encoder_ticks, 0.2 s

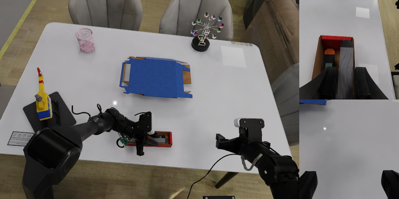R joints 0 53 -43 2 42 1, 248 -278 196, 62 3 -78, 5 -100 0, 74. L joints -30 117 -63 -73 50 113, 276 -30 54, -5 -77 -64, -100 1 6, 18. Camera 6 47 814, 51 -6 -86, 3 -100 9
2048,2646,1559,2069,2523,2064,74,1707,3377,1332,1216,2614,3339,18

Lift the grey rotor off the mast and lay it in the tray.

2048,2646,1559,2069,2523,2064,75,1708,3381,1324,1219,2613,3333,13
